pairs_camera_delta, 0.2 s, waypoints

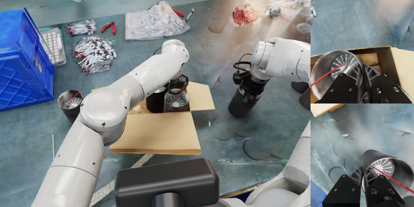R 377 -9 889, 0 57 82, 34 -77 54, 2. L 52 -71 924, 1 27 96, 100 8 -3, 4. Camera 849, 0 -58 -82

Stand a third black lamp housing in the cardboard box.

R: position x=+0 y=+0 z=+0 rotation rx=+0.0 ry=+0.0 rz=+0.0 grip=-2 | L: position x=+11 y=-3 z=+2 rotation rx=+0.0 ry=+0.0 rz=+0.2 grip=-4
